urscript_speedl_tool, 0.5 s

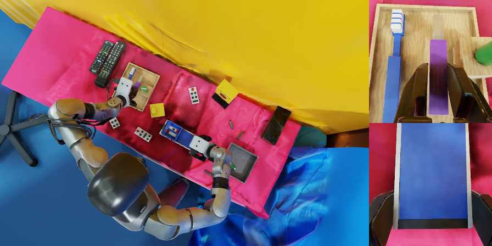R 48 1111 62, -54 79 29, 48 0 88, 66. L -210 1087 293, 34 71 62, 90 -5 -44, 18. Camera 1131, 0 99 14, 100 0 0

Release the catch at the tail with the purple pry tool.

speedl(in_tool([0.000, 0.000, 0.000, 0.00, 0.00, 0.00]), a=5) # right
rq_move(175) # right
speedl(in_tool([0.000, 0.001, -0.001, -0.01, 0.00, -0.01]), a=5) # left
rq_move(255) # left
